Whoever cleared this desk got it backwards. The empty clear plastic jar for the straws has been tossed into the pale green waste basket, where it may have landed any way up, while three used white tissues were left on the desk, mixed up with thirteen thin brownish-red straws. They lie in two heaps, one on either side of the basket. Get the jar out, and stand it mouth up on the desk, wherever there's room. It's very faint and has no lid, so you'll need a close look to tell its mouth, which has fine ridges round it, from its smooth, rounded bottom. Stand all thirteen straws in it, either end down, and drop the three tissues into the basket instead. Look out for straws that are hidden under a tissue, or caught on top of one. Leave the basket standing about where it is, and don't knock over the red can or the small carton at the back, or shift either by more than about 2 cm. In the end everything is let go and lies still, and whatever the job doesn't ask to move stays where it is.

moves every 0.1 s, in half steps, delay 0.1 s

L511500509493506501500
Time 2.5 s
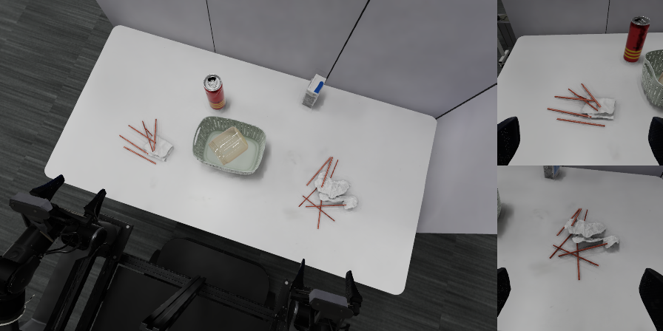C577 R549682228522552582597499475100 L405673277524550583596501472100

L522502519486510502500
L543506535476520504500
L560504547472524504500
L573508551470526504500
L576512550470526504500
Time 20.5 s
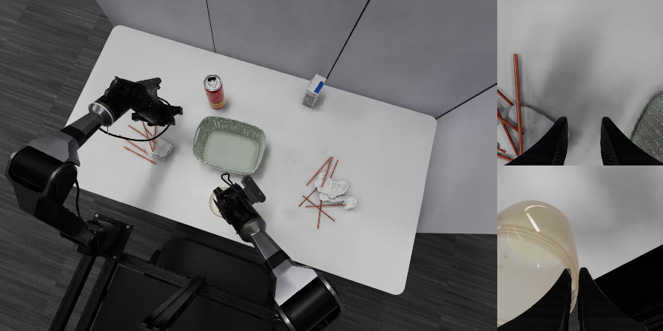C577 R493717260494600492558497419004 L440717331512599503599487511025

L440526516494502517500
L440526516492502516500
L448522513493502515500
L453520511494502513500
L458518509495502511500
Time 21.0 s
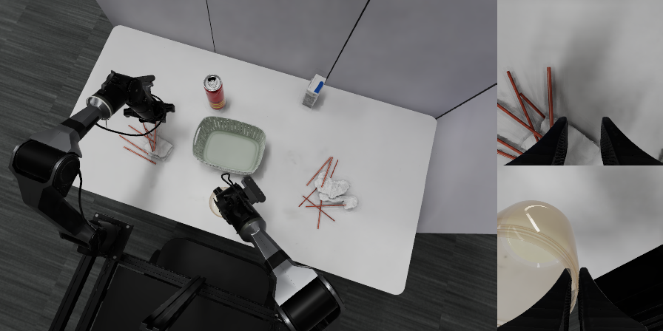C577 R493717260494600492558497418004 L433720334506600500599494510025

L459518508495502511500
L460518506495502511500
L463516505495502511500
L464516506495500511500
L464516506495500511500
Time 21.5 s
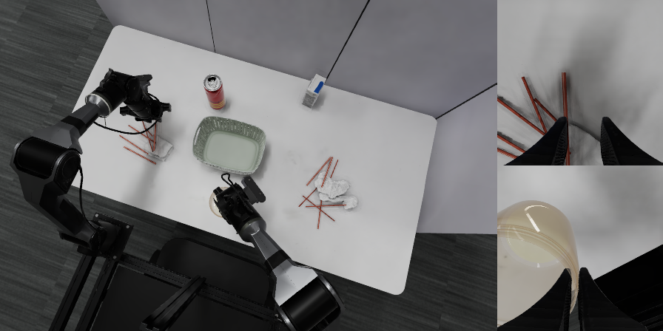C577 R493717260494600492558497418004 L428722335503600499599497510025

L467514505496500509500
L471512502497500507500
L475510502497502507500
L478510501497502507500
L478510501497502507500
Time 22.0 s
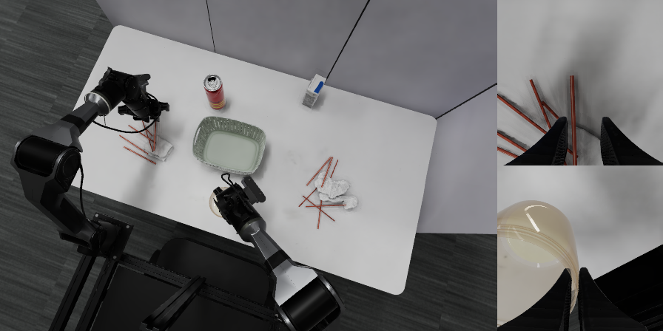C577 R493717260494600492558497418004 L427723336501600498599499510025

L479510502497500507500
L482508501
L489504499
L496502500
hold
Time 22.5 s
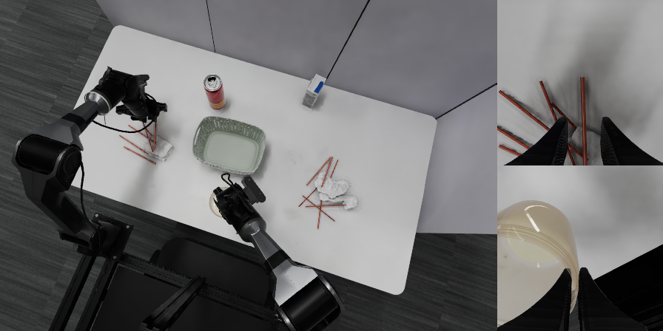C577 R493717260494600492558497418004 L424724336498600497600502509025

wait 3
R502500501501500498537 L499512502
R500500500501500498537 L500524504501496498500
R500498500500500500527 L499542506
R501496498498500499508 L500550504501494498500
R501494498 L503546503501494498500
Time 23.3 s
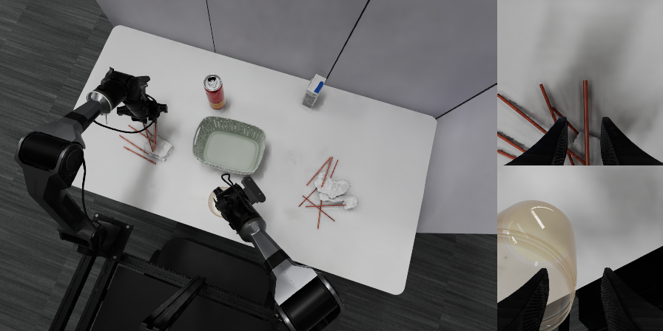C577 R493718260494600493558498418040 L423727336498600495599503510025

R500494500 L503540503501494498500
R500494500 L503534503
R500496500 L502532501
R500496500 L503526499
L503524499
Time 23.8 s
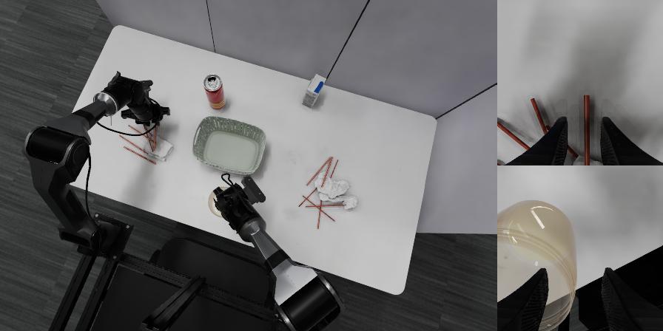C577 R493718260494600493558498418040 L423734337498600495599503511025

L503522499
L503522499
L501518498
L501516498
L503514499
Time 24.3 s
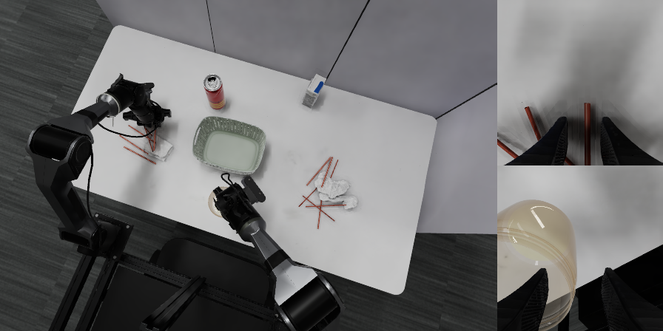C577 R493717260494600492558497418040 L423737337498600495599503511025

L503512499
L503512499
L503512499
L503512499
L503512499
L503512499
L503512499
L501512498
R499486502504500502500 L501510498501496498490
R498474504505500503500 L502510496501496498490
R498448504510500507500 L502510496500496500488
R498424504513500510500 L499510493497498501493
R518428513514498509500 L497510492497498501494
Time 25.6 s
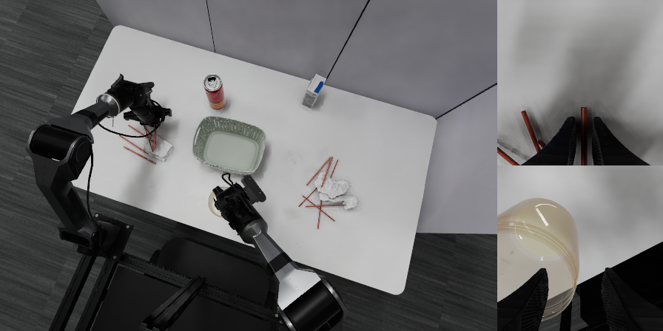C577 R492713261492600495558500418040 L424738338499600497599502513010

R538444522511494505500 L498510490
R558476531507492499500 L498510490497500501495
R569498536503488497500 L500510491
R574512536501488494477 L500510491
R579518534501486494477 L500510491
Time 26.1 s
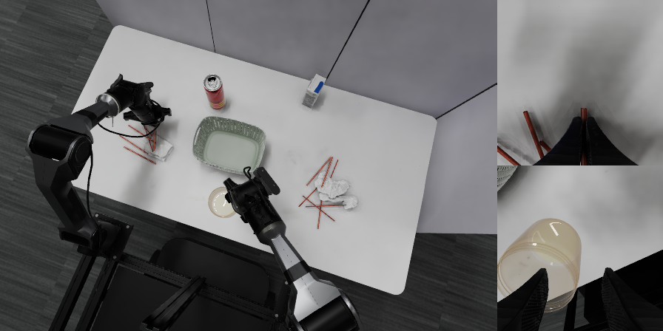C577 R500706266489599499559506419040 L423738338499600497599502514002

R579522530497486492488 L500500491
R581526529497486492500 L500488491
R582528527497484492500 L514468489500508500499
R583526530497484492500 L526450486503514499499
R582524533498482495500 L547436480509524495499
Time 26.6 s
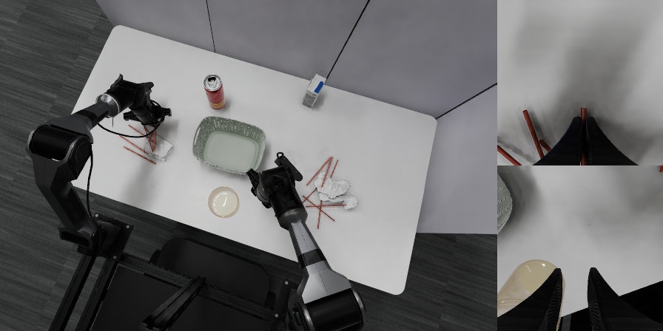C577 R515709273492600498564503423018 L423738337499600497599502514002

R580522537498482495500 L563428478514532493499
R578520541500480496500 L569430475517536492499
R578520541500480496500 L574434473519538491499
R578520541500480496500 L573436470519538491499
R579518539500480496500 L574438468520538490499
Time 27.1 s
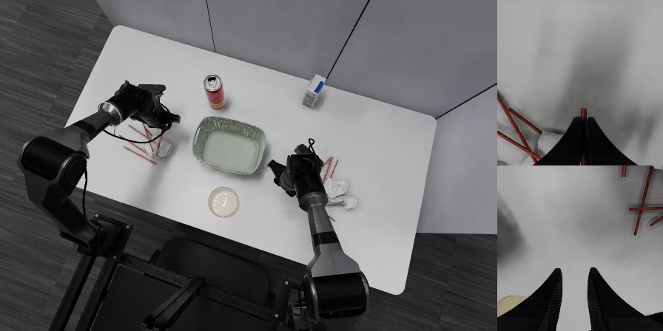C577 R532714281494600495572501430018 L435727332502600504600498492002

R579518539501480494500 L572438467521538488499
R579518539501478494500 L571436465521538488499
R577520538502478496500 L569436461522538486499
R577520538502478496500 L570436458522538486499
R578520536502480496500 L567436454522538486499
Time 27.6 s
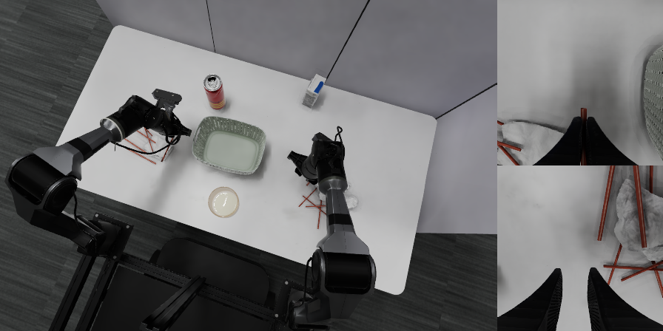C577 R548717290495600496579501439018 L448718325510599514594495467002

R579520534501480494500 L566436451522538486499
R579520530501480494500 L561436449523538484499
R576520526501480494500 L558438445521538483499
R565518521500482496500 L556438445521538483499
R556516517500484496500 L559438444522536481499
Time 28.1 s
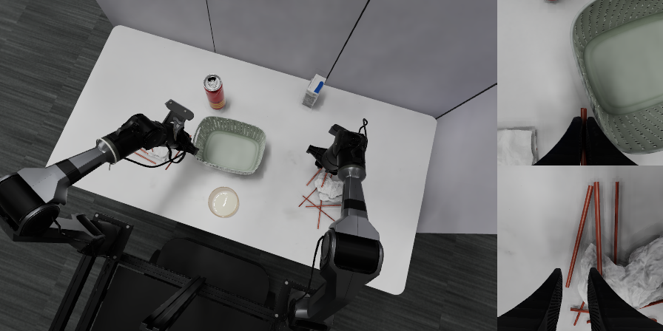C577 R561721296497600496585501447018 L459710316521596521583494445002

R541512510499488497500 L562440443524536480499
R532508506499490497500 L562440443526536477499
R518504504501494498500 L565442444527536475499
R510502502 L566444447528536473499
R504502500 L570446449527534471499
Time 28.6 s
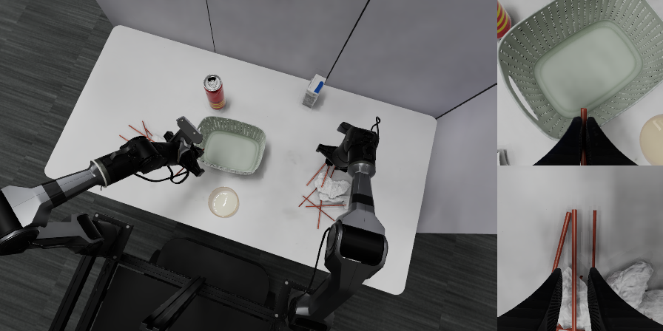C577 R569724298497600496588500452018 L472702303539588526565494424002

R504502502 L572446449528532467499
L575446451528530464499
L578446450527526462499
L577446452526524459499
L577444452525522456499
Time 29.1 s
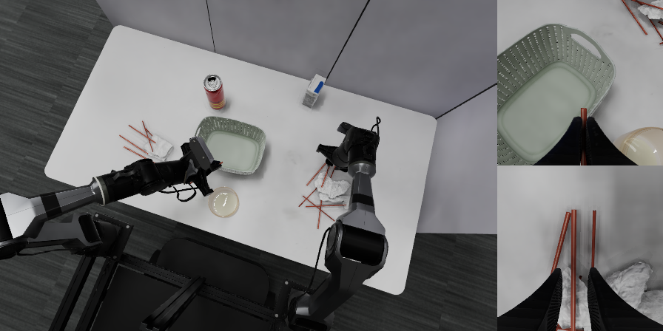C577 R569724298497600496588500453018 L486696293560574529546497411002

L575444451523522455499
L573448452520520456499
L554462465513514466499
L544466467512512470499
L538466469511512472499
